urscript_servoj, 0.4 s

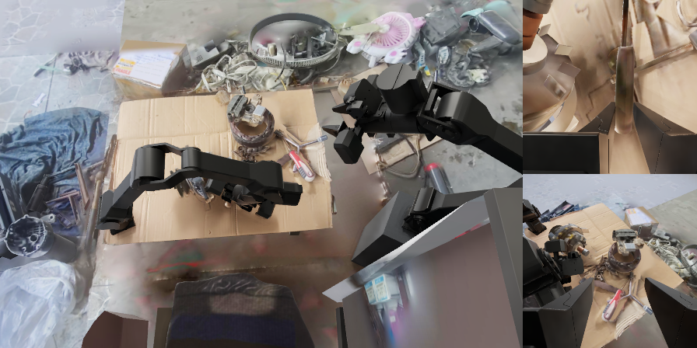R joints 0 61 76 -53 2 1, 135 -131 311, 36 70 -62, 89 -46 0, 48. L joints -22 124 88 -79 -15 -70, 63 100 22, 22 42 -88, -27 -84 -47, 13. Camera -282 12 990, 39 1 -92, 1 -100 -1
servoj([0.0082, 1.0627, 1.3233, -0.9276, 0.0285, 0.0240]) # right
rq_move(113) # right
servoj([-0.3812, 2.1711, 1.5408, -1.3723, -0.2545, -1.2269]) # left
rq_move(215) # left

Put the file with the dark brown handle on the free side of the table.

servoj([0.0120, 1.0757, 1.3976, -0.9915, 0.0281, 0.0241]) # right
rq_move(131) # right
servoj([-0.3807, 2.1565, 1.5553, -1.4019, -0.2547, -1.2264]) # left
rq_move(255) # left
